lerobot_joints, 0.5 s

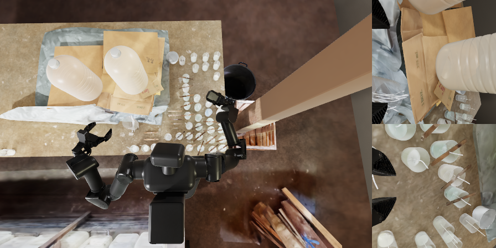R joints -12 -37 7 -116 23 44 67, 519 -269 145, 52 37 -77, 82 -47 33, 32. L joints 38 28 82 -150 34 70 -65, 268 442 318, 76 -30 -58, -37 -93 -2, 105. Camera 75 -84 1465, 17 0 -99, -2 -100 0
{"right_j1.pos": -11.7, "right_j2.pos": -37.4, "right_j3.pos": 6.6, "right_j4.pos": -115.9, "right_j5.pos": 22.7, "right_j6.pos": 44.0, "right_j7.pos": 67.2, "right_grip.pos": 31, "left_j1.pos": 37.5, "left_j2.pos": 28.2, "left_j3.pos": 82.0, "left_j4.pos": -150.4, "left_j5.pos": 34.2, "left_j6.pos": 69.9, "left_j7.pos": -64.6, "left_grip.pos": 100}

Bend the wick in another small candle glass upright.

{"right_j1.pos": -5.2, "right_j2.pos": -37.1, "right_j3.pos": 4.2, "right_j4.pos": -118.6, "right_j5.pos": 22.3, "right_j6.pos": 42.5, "right_j7.pos": 65.0, "right_grip.pos": 30, "left_j1.pos": 37.5, "left_j2.pos": 28.2, "left_j3.pos": 82.0, "left_j4.pos": -150.4, "left_j5.pos": 34.2, "left_j6.pos": 69.9, "left_j7.pos": -64.6, "left_grip.pos": 100}
